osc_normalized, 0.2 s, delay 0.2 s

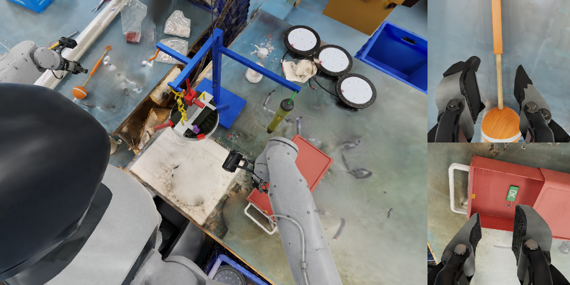R 373 -276 250, 0 -1 -100, 99 13 0, 32. L 355 712 89, 40 14 -90, 34 -94 0, 31. Camera 190 -218 992, 25 18 -95, 58 -81 0

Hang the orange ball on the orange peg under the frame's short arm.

[0.000, 0.000, 0.000, 0.000, 0.000, 0.000, 0.45, 0.068, 0.024, -0.153, 0.000, 0.000, 0.000, 0.48]
